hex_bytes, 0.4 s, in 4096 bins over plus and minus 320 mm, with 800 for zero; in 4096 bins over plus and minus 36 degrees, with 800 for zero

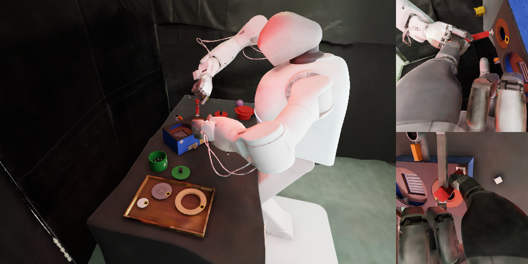R -3 606 1146, -49 87 3, 11 3 99, 15, tips -41 -82 195, -40 -105 195, -24 -78 95, -3 -79 90, 15 -86 80. L 34 580 926, 30 31 90, -83 55 9, 33, tips -48 74 196, -47 116 196, -26 77 97, -6 78 92, 12 85 81. Camera 784, 0 58 82, 100 0 0

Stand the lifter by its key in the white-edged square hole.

7F07FF81B800800800FFF8008008008008008008008008008008008008008008008008008008008008009F7800800800800800800800800800800800800800800800
